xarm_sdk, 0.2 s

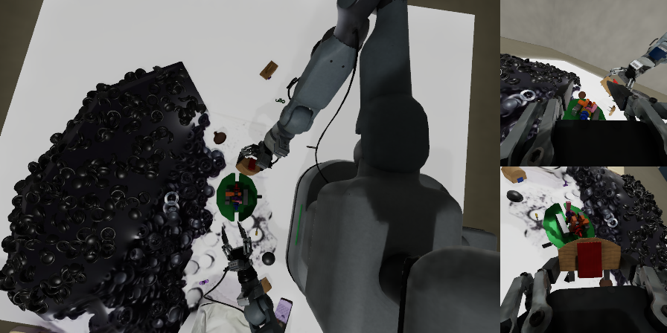R 274 -194 246, 46 51 -73, 89 -24 40, 84. L 297 33 314, 48 -88 0, -83 -45 31, 62. Camera 246 -89 1187, 2 -12 -99, -99 -16 0
right.set_servo_cartesian([274.1, -193.7, 245.6, 151.3, -34.1, 91.9])
right.set_gripper_position(705)
left.set_servo_cartesian([296.5, 32.6, 314.3, 89.2, -71.7, 29.5])
left.set_gripper_position(521)

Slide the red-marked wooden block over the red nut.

right.set_servo_cartesian([282.6, -164.7, 256.8, 144.2, -31.2, 102.2])
right.set_gripper_position(366)
left.set_servo_cartesian([298.4, 34.6, 320.3, 86.3, -70.5, 33.1])
left.set_gripper_position(530)
